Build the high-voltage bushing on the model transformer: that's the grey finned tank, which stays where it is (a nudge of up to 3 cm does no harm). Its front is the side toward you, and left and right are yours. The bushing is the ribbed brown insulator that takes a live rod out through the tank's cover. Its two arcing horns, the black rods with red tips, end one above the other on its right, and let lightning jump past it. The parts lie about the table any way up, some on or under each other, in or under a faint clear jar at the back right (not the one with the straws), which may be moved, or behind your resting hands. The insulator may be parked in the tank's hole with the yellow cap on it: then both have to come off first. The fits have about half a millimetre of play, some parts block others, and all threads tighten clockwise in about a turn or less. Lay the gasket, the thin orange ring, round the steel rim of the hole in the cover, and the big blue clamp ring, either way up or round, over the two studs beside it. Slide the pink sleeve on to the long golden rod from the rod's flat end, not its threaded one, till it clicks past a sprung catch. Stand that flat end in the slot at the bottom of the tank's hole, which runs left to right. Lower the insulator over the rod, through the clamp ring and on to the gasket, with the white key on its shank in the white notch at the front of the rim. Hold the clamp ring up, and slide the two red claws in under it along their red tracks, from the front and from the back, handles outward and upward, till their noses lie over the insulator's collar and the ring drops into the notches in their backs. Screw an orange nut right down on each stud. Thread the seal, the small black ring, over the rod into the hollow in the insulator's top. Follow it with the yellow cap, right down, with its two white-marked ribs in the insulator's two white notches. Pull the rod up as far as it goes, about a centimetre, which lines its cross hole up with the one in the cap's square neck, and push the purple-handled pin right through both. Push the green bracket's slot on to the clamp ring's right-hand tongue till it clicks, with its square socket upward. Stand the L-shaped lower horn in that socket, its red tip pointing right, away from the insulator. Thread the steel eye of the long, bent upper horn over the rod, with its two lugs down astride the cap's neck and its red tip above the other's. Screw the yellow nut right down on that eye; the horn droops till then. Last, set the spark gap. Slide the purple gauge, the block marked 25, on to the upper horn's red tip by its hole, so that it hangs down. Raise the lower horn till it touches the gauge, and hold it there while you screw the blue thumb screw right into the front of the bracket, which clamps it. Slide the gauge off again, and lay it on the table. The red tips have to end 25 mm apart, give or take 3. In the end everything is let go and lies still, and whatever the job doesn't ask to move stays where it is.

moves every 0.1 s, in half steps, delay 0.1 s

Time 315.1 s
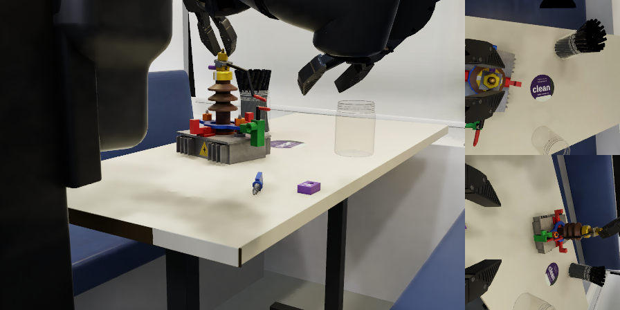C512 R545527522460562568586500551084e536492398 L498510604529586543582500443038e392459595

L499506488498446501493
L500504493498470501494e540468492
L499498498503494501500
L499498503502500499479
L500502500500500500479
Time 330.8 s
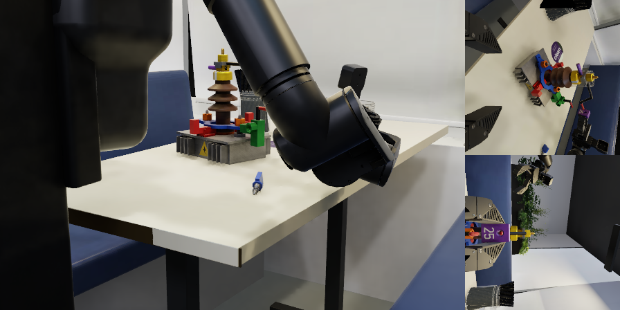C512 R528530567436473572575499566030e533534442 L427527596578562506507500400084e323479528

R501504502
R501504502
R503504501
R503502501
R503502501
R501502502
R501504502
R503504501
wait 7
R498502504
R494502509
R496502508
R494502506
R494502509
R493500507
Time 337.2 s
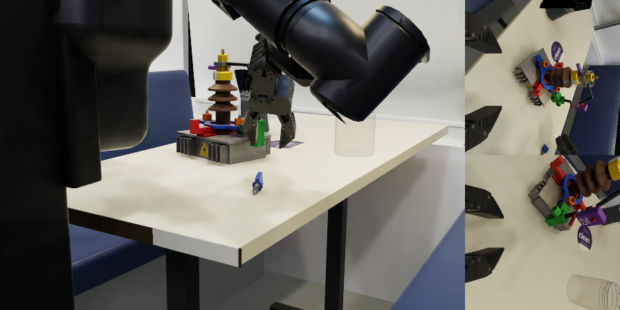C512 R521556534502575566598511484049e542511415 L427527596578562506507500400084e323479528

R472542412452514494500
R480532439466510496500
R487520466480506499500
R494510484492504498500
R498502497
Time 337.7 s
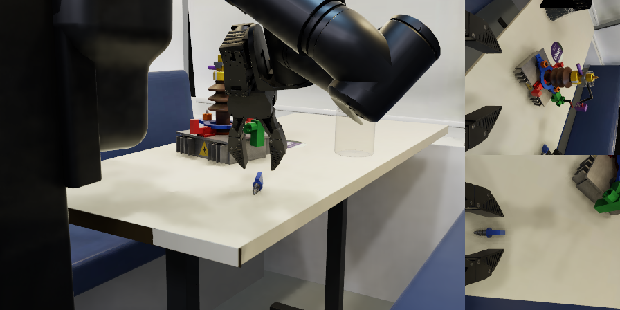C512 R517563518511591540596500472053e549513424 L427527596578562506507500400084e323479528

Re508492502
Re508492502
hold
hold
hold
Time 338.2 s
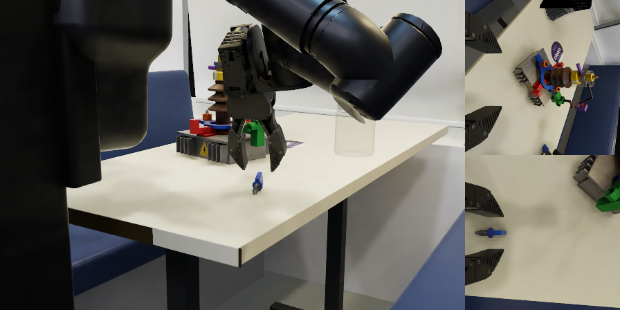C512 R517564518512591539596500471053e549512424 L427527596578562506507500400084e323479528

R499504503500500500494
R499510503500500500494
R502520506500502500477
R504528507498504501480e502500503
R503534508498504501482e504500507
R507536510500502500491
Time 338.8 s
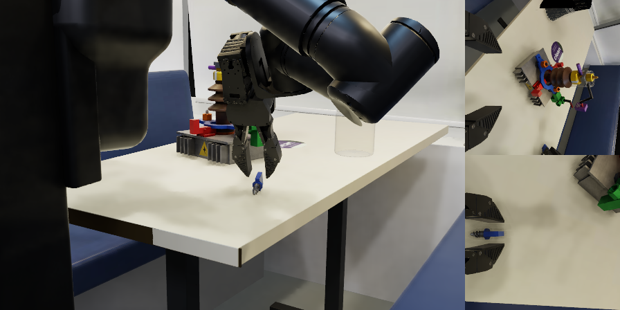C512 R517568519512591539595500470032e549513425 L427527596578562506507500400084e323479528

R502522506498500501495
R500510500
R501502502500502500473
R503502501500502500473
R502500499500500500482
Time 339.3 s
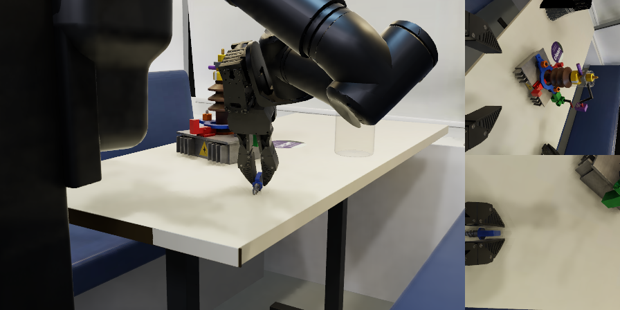C512 R517571520512591539595500469014e549514426 L427527596578562506507500400084e323479528

R502502499500500500492
R502502499500500500492
R502500499500500500492
R500486500
R501472502
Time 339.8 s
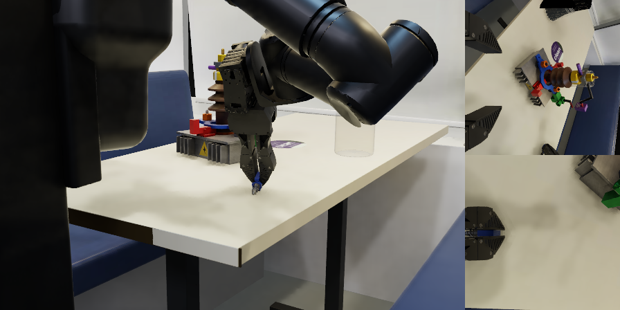C512 R517571520512592539595501469009e549514426 L427527596578562506507500400084e323479528

R492462532512480492491
R482460560522462483491
R471466575528452481491
R465470584531448482491e508512538
R470476578527448479491
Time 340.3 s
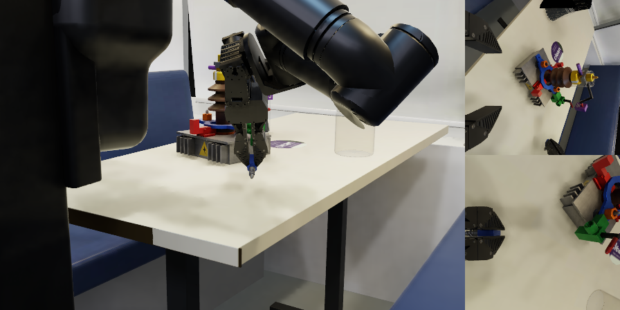C512 R513564532508583555600493496009e551515432 L427527596578562506507500400084e323479528

R470476571526446478491
R471478561523446477491
R474482547517446474491
R479486536513444472491
R481488532512442471491
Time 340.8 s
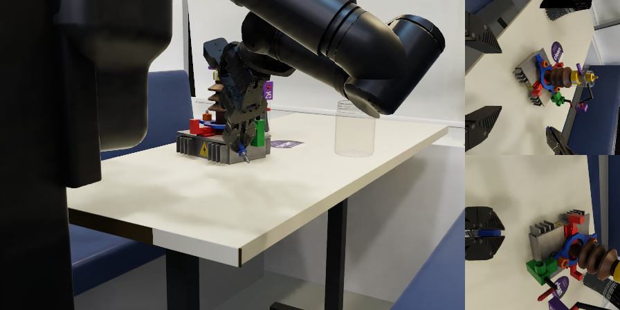C512 R506559548492570571587470540009e557511438 L427527596578562506507500400084e323479528

R484492523509444470491
R485494517508444468491
R492498513505446468491
R492500510504446466491
R495498513504448466491
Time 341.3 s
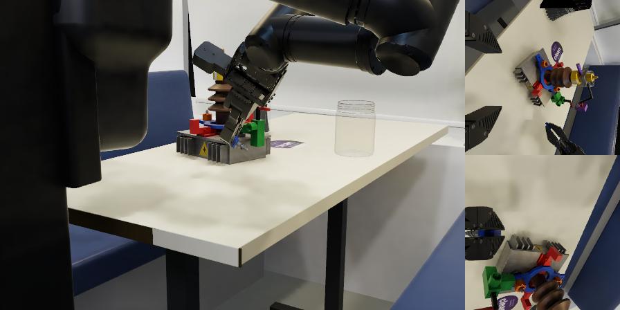C512 R500556554474570567545448572009e565498442 L427527596578562506507500400084e323479528

R495496513505448468491
R496494515507446467491
R498496516507446467491
R496496519505448468491
R495494521505448468491e502512542
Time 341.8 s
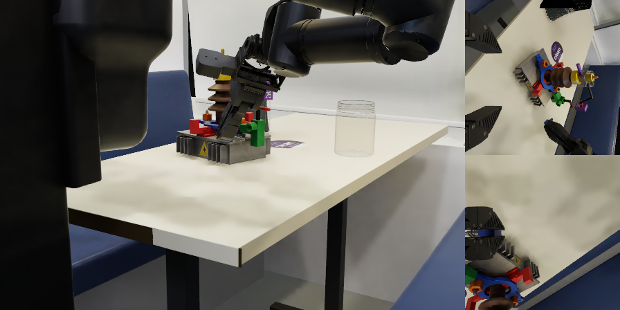C512 R497555556465577554489439579009e568494448 L427527596578562506507500400084e323479528

R497490524508446468491e500514550
R501490531508448468491
R520492537505468479491
R532492544504486492491
R526496528
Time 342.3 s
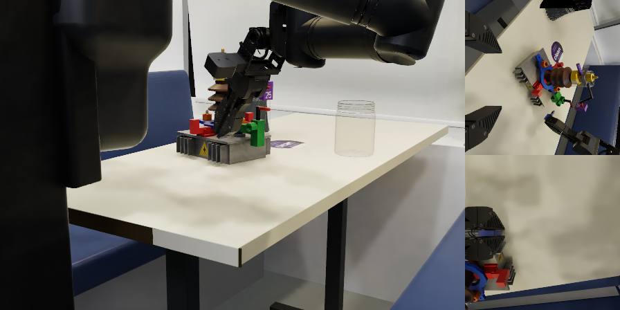C512 R496554560464583543447444563009e568495459 L427527596578562506507500400084e323479528

R510496515
hold
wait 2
R503498505498498501491
R507498507
R509498506
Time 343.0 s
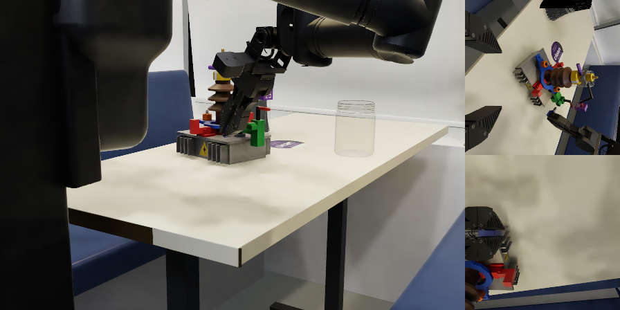C512 R500554564464583542445445562009e568495461 L427527596578562506507500400084e323479528

R506498506497500502491
R509498506496498505491
R510498508
R508498509
R506496508498500501491
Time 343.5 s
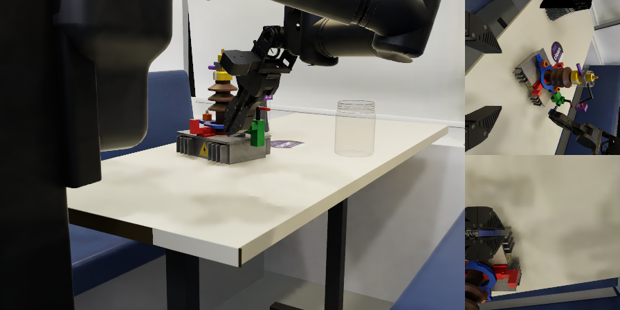C512 R502554565462583540445445563009e568495463 L427527596578562506507500400084e323479528

R508496509
R508498509
R507500507
R506498506
R507498507
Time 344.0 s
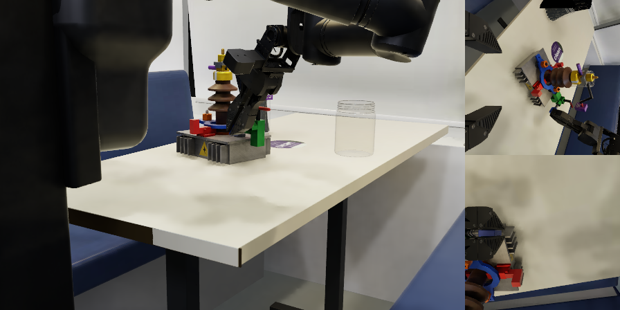C512 R503554566461583539446445563009e568495464 L427527596578562506507500400084e323479528

R507498507
R507500507
R506498506
R504498507
R506498508
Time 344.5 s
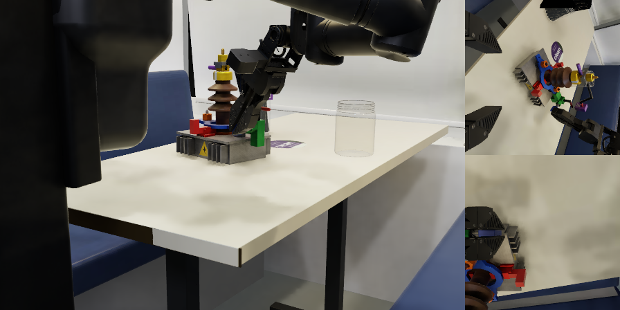C512 R505554568461583539446445563009e568495465 L427527596578562506507500400084e323479528

R507500507
R507498507
R507498507
R507498507
R503498505
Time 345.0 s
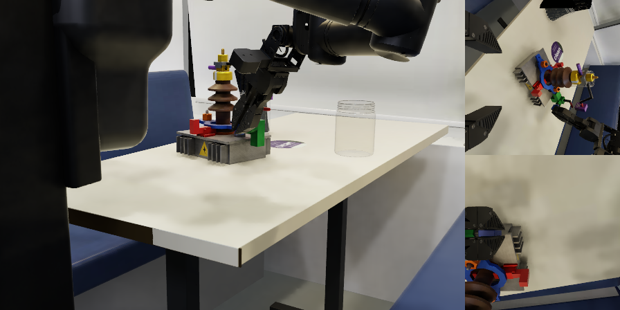C512 R506554569461584539445445563009e568494465 L427527596578562506507500400084e323479528

hold
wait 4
R502498503515500512491
R502498503528500524491
R502500503533500531491
R502498503533500531491
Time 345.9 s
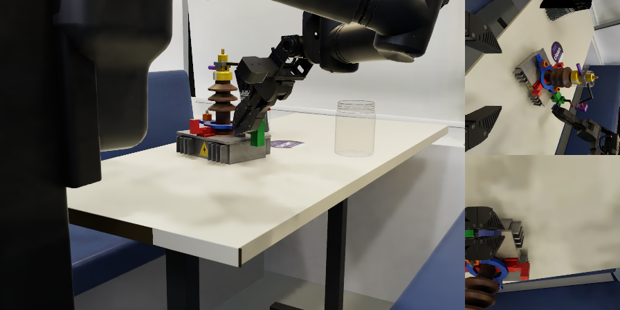C512 R506554569452573548451432555009e568495460 L427527596578562506507500400084e323479528

R502498503533502531491
R502498503533502531491
R502500503533502531491
R502500503533500531491
R502500503532500529491
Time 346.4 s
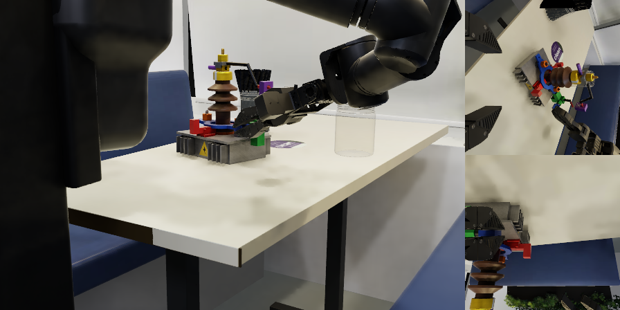C512 R506553570436540566474408529009e566499453 L427527596578562506507500400084e323479528

R502500503532502529491e476550504
R502500503533502531491e472556512
R502500503533502531491
R502502503519500518491
R502502503504500507491
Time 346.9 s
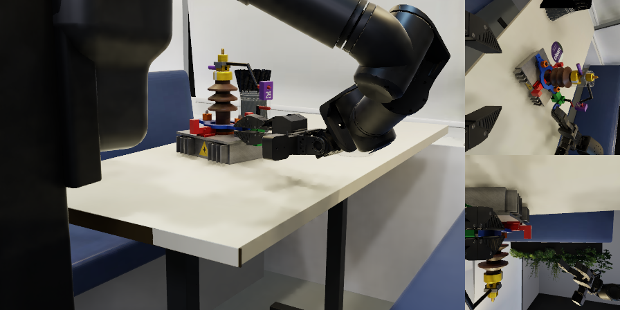C512 R506552570430503572498400502009e561509456 L427527596578562506507500400084e323479528

R502500503
R502500503
R502500503
R502500503
R502500503
R502500503
R502500503499502498514 L520502491497498502500
R501500504499502498511 L542502484495496503500
R512498489502500499509 L579502466493496507500
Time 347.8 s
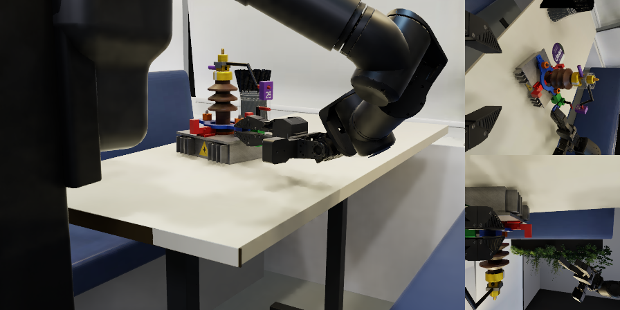C512 R507552571431501572499400501013e561510456 L429527596578562507510499400084e324478531

R520502472 L601504456489492512500
R548492468488502508500 L611504447489494512493
R565484468478504515500 L609504451491494511493
R579468485465506526506 L607508452492492510492e559478627
R580458501454506536505 L607512452493490507495e571482623
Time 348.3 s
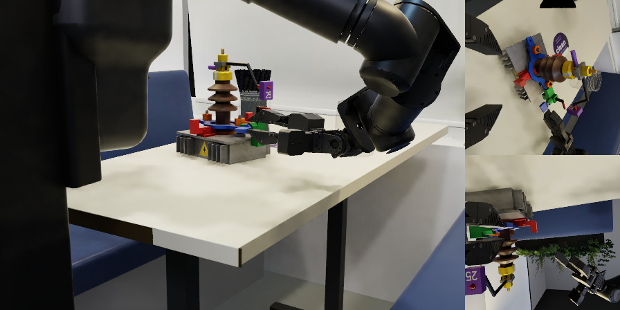C512 R516549566432502573509401511019e563506454 L455528586571570508521490403079e331478554

R560466508455506540507 L607526447499484498494
R541482506455506540505 L604534447506480491495
R514500500452504544506 L595550434509476482492
R503506501454504546505e497504488 L591558434517472474494
R493512500454502546506e497504481 L578570426517470472493
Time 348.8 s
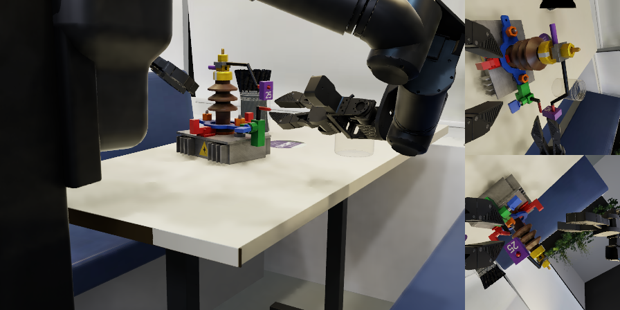C512 R528541568434507575545424547028e565502455 L482533579574560531541496409070e350482577

R489508498456504549500 L572574428520470469495
R489508498455504547506 L563578436518470473494e636674491
R486510497455502547500 L559576444518472476495e617670448
R488502501460502544506 L543552467512478482500
R488504501461502543500 L526538478507486488500
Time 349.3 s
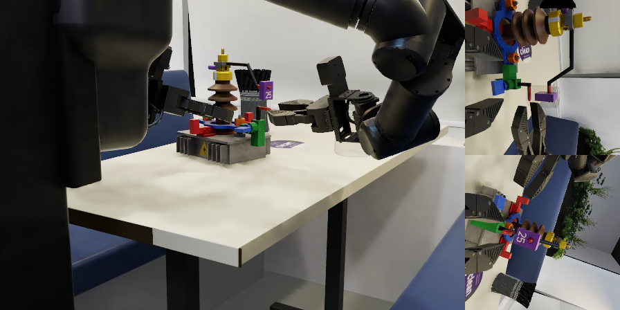C512 R527543570434509575571473566035e565501450 L500546566574529560563500422062e381515581

R490502499472502531500 L512514492504494495500
R491500497482500519500 L504510495e489524476
R495500496491500508500 L501502497e482516481
R498500497
R498502497
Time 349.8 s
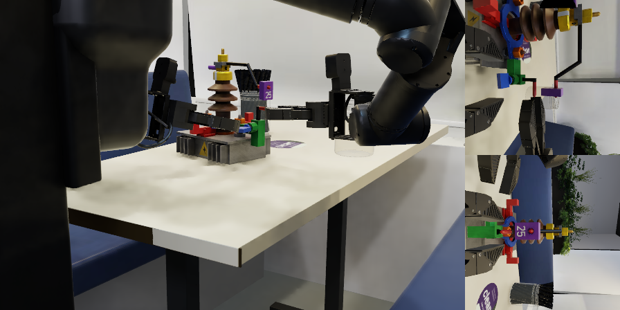C512 R526543571433509574574500567038e566498449 L502550564572525564566500425061e385524575

R498502497
R498502497
hold
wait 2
R493502507501498502495 L508504504499498496492
R486504514502498503495 L514508510497494492492
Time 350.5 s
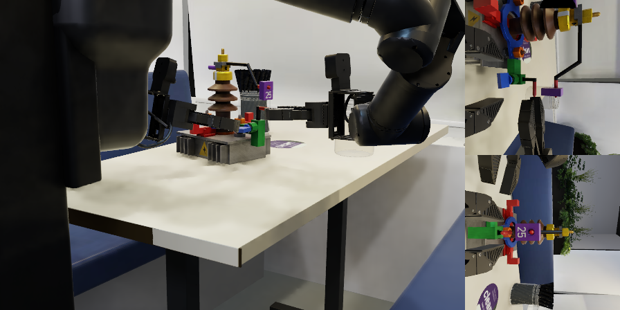C512 R526543571433509574574500567038e566499449 L502550564572525564567499425060e385525575

R472506531505500504484 L526516517497492492484
R465508541506500506486 L532516522497492492487e511534466
R466506535503498505488 L528514524498494494490e502530467
R476504528501500502494 L520514523499496498495
R490502517 L512506514
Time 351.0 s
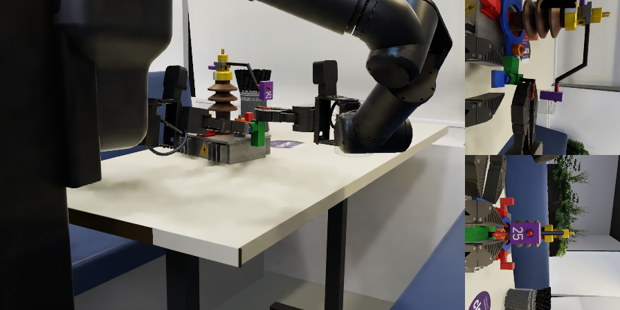C512 R519545577432505573574500568022e564504455 L508553569570522568570494429043e387530570

R497498507 L506502506
R502500503500500500479 L503500501500500500460
R502500503500500500479 L503498501500500500460
R501500502500500500486 L501498502500500500467
R500498500500500500492 L501498502500500500471
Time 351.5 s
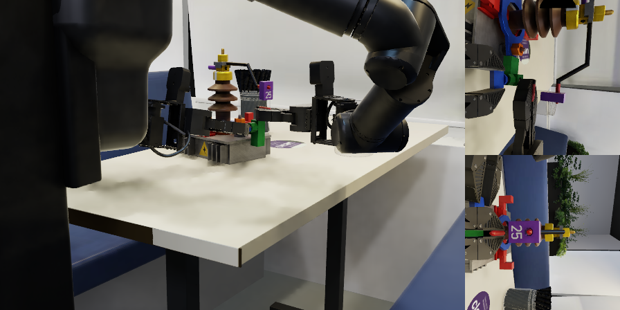C512 R518545579433505574574500567008e564504456 L509553570570522568570494429029e388530569

R500498500500500500492 L501498502500500500471
R500498500501500502492 L503498501500500500471
R500498500 L503498501
R500500500 L500500500
R499494503 L501498502498502501490
R499490503 L501498502497504502490
R500484500 L499496503498506501490e482498498
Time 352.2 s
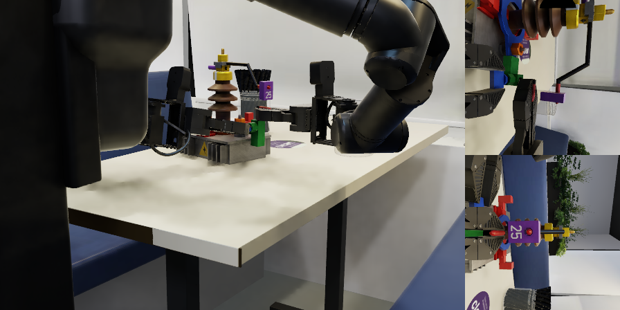C512 R518545579433504574574501567008e564504456 L509553570570523567570494429029e387530570

R500480500 L499496503498506501490e478500496
R498482501 L499498503497504502490
R498482501 L499496503497504502490
R498486501
R498488501
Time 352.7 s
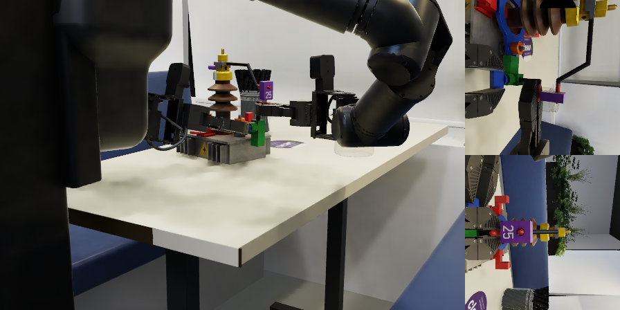C512 R518542579433504574574501567008e565503455 L509553570573526563567494426029e384529570

R500490500
R500490500
R498492501
R498494501
R498494501
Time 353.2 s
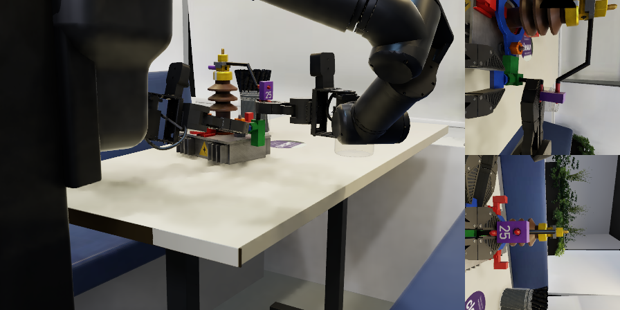C512 R518541579433504574574501567008e565502455 L509553570573526563567494426029e384529571

R498494501
R498494501
R498494501
R498496501
R498496501
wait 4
L500500500516500513490
L500500500530500526490
L503498501536500531490
L503496501534500533490e527508497
L503496501534500533490e525516488
L501496502535498530490
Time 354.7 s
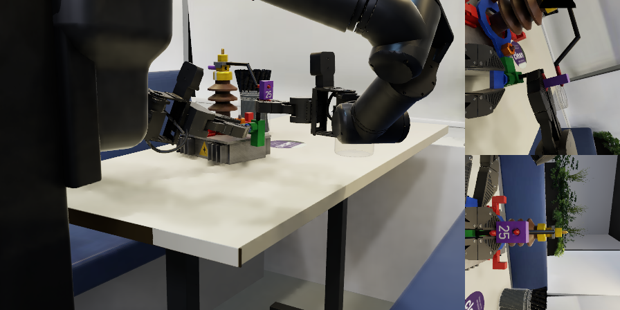C512 R518540579433504574574501567008e565502455 L509553570567525570563530429029e390528572

L501498502535498530490
L503498501536498531490e538522477
L503498501536500531490e534530465
L501498502533498531490
L501498502533498531490
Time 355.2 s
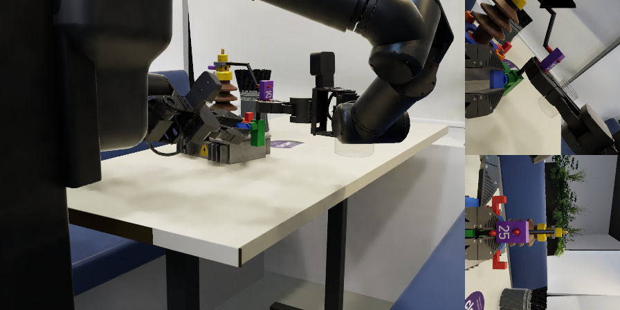C512 R518540579433504574574501567008e565502455 L509553570560520577549567444029e399533568

L503498501536498531490e535536445
L502498499521498517490e518526459
L500500500
hold
hold
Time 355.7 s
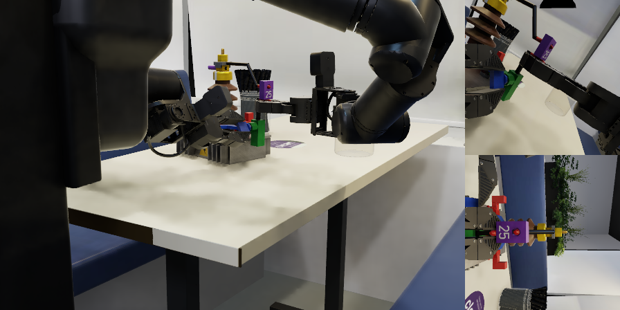C512 R518540579433504574574501567008e565502455 L509553570557515581536584459029e404537561

L500498500500498500514
L500498500500498500511
L500498500481500482513
L499504496462502465508e436508490
L496504498456502460500e421512479
L492512491452502460500
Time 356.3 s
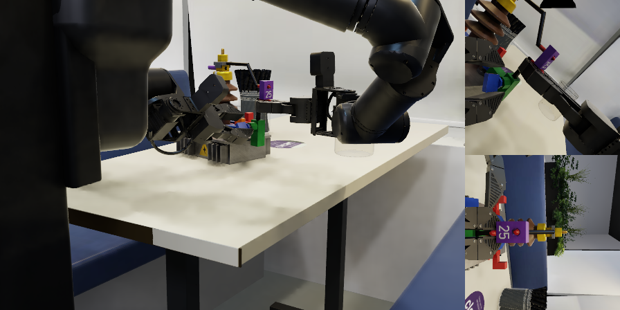C512 R518540579433504574574501567008e565502455 L510551571560519578549568446042e397537561

L493510497454500461500
L494508499454500461500
L493510497454500461500e440504468
L492514498454500461500e443506461
L492516498453500462500
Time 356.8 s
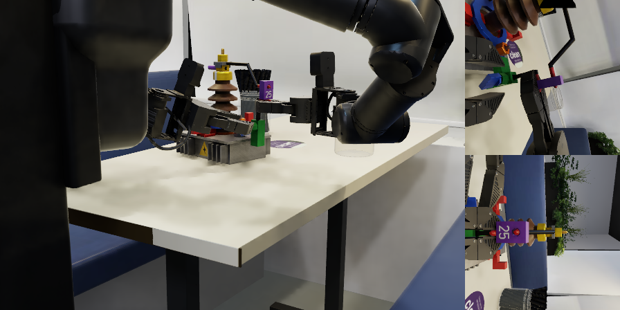C512 R518540579433504574574501567008e565502455 L510550571570524568565518426043e381538556

L493516500454500464500
L493514500455500462500
L494516499453500462500
L493518500453500462500e478514445
L494516499454500461500e484516441
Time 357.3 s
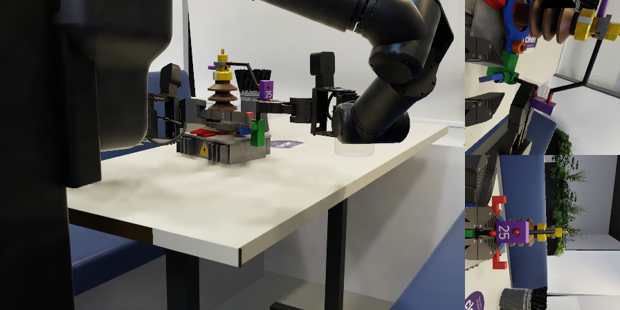C512 R518540579433504574574501567008e565502455 L510550571580522556560463429043e373539548

L493516497472498480500
L496514498491498497500
L499506496498500501460
L498506494498500501460
L498508494498500501466
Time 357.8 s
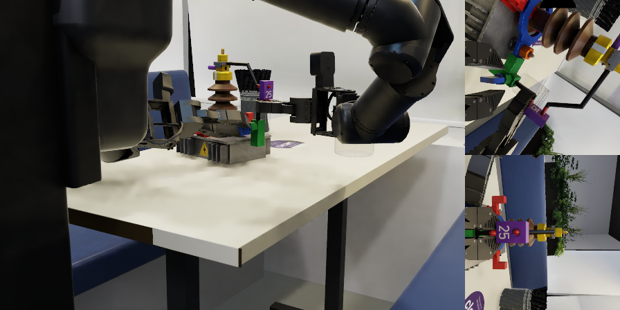C512 R518540579433504574574501567008e565502455 L509552571582519554554445436034e371541542

L498508494498500501485
L500506493497500499492
L500506493497500499492
L500506493498500501492
L500506493513500515492
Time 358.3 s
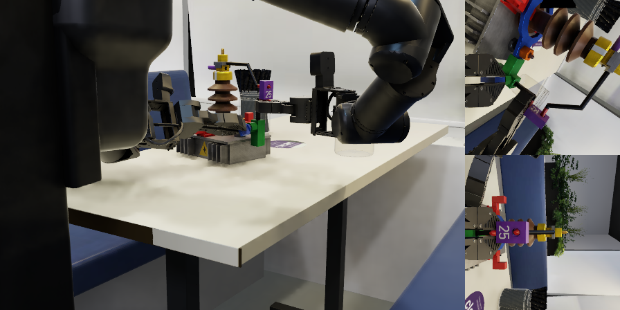C512 R518540579433504574574501567008e565502455 L509552571582519554555445437009e371541542

L501506494528500527492
L503504493532502534492
L501504494532502534492
L501504494534500533492
L499506496534500533492
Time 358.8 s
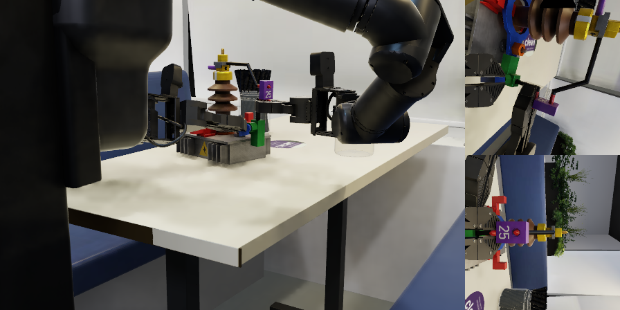C512 R518540579433504574574501567008e565502455 L509552571576524560565478427009e374540547

L499506496533500535492
L499504496533500535492e524504508
L499504496534498533492e528508503
L498506497534498533492
L499506498535498534492
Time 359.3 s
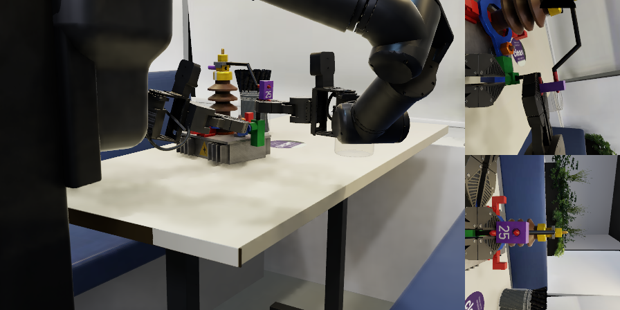C512 R518540579433504574574501568008e565502455 L510552571569525568565520427009e380540551

L497504499535498534492
L497504499535500534492
L497504499535500534492
L497504499537498533492
L496504501537498533492e547510488
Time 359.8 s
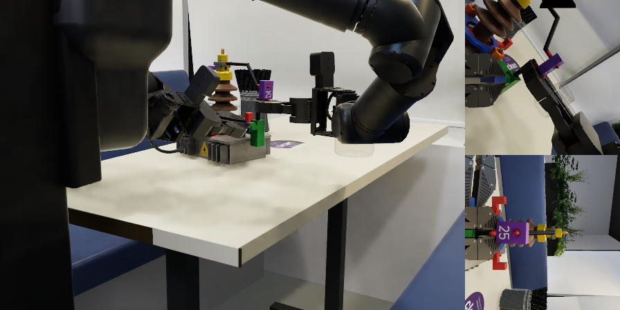C512 R518540579432504574574501568008e565502455 L510552571562522576553559440009e391541554

L497504502538498535492e548508485
L497504502535498534492
L497504502523498520492
L497502502509498506492
L497502502
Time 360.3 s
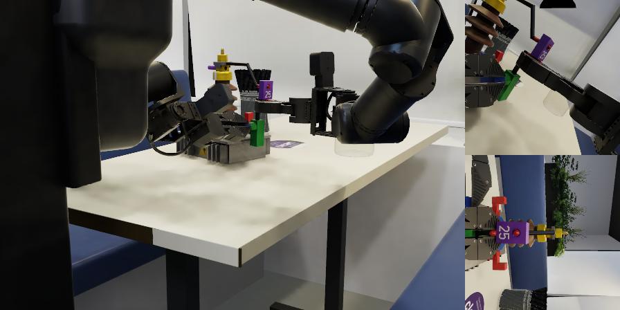C512 R518540579432504574574501568008e565502455 L510552570557516581537583458009e401542553

L495502503
L495502503
L495502503
L495502503
L495502503
L497502502501498502532
L498502504501498502532
L498504501482500483530
L499504496462502465515
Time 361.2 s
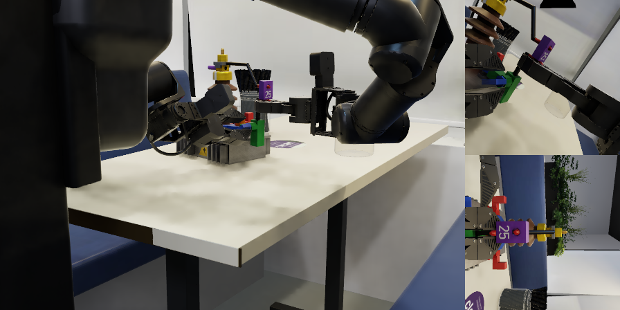C512 R518540579433504574574501567008e565502455 L510552571557516581539581457033e400542553

L493508500454500461506
L493508497454500461500
L493508497454500461500
L493510497454500461500
L494510499454500461500
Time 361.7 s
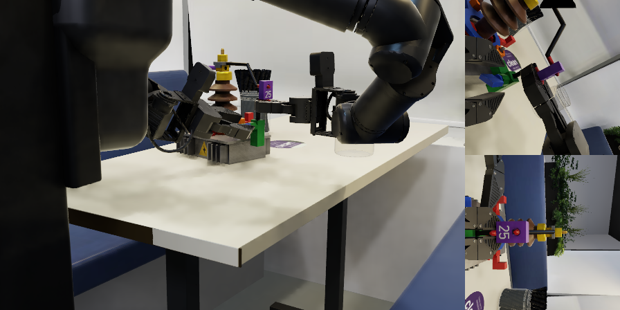C512 R518540579433504574574501567008e565502455 L511551571565523572562540432043e386541551

L494514499454500461500e447502456
L493514500454500461500e452504450
L492518498453500462500
L493518500453500462500
L493516500453500462500
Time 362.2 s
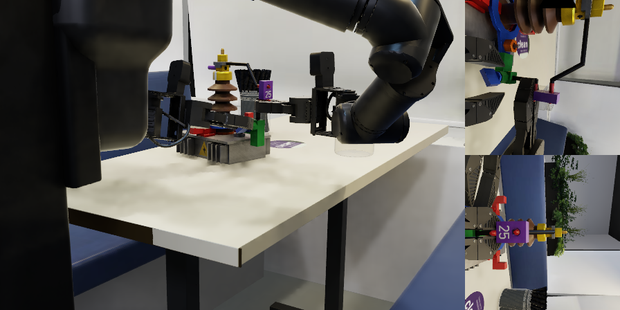C512 R518540579433504574574501567008e565502455 L511550571576523561565485426043e375542542

L493516500454500464500
L496514498454500461500
L495512496473500477500e495506460
L495516496491498497500e498504475
L499508496498500501460
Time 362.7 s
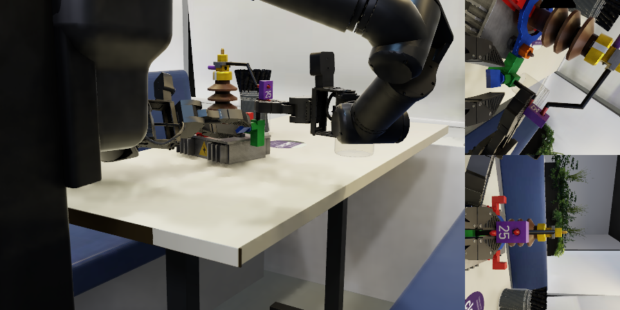C512 R518540579433504574574501567008e565502455 L510552572582519554554445436043e371543534

L501504494498500501460
L499506496498500501466
L499506496498500501471
L499506496498500501471
L499506496498500501471
L499506496513500515490
L499506496528500527490
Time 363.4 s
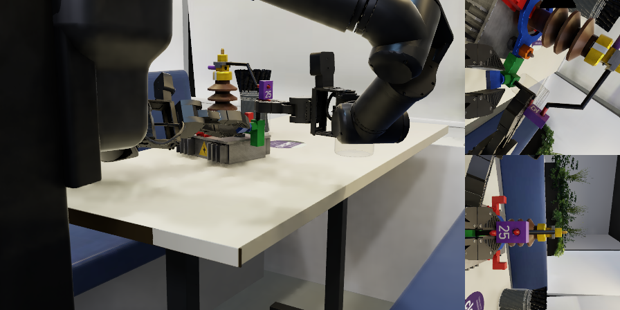C512 R518540579433504574574501568008e565502455 L510552572582520554556447436030e371543534

L501504497534500533490
L501504497534500533490
L501502497534500533490
L501502497535500534490
L499502498535500534490
